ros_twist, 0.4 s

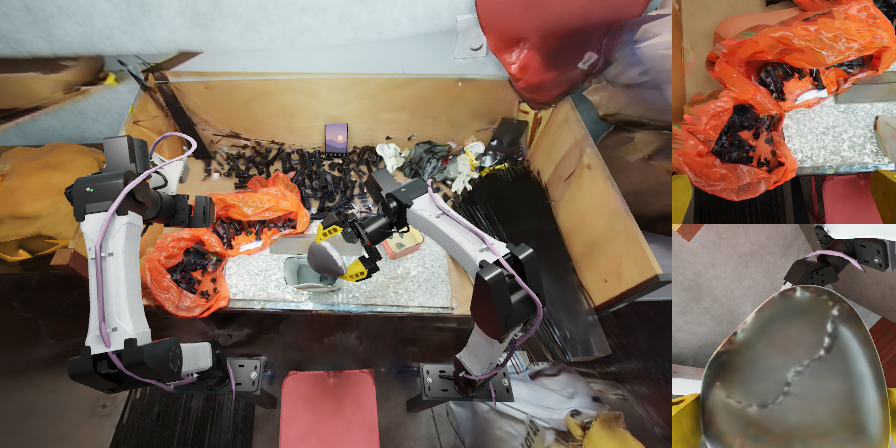R 201 22 264, -48 84 -25, -49 -49 -72, 92. L 271 335 315, 45 -2 -89, -2 -100 1, 94. Camera -126 -3 936, 52 2 -85, 3 -100 -1

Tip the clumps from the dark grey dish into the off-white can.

right_twist: {linear: {x: -0.036, y: -0.080, z: 0.002}, angular: {x: 0.09, y: -0.71, z: 0.21}}
right_gripper: {position: 0.079}
left_twist: {linear: {x: 0.000, y: 0.000, z: 0.000}, angular: {x: 0.00, y: 0.00, z: 0.00}}
left_gripper: {position: 0.094}
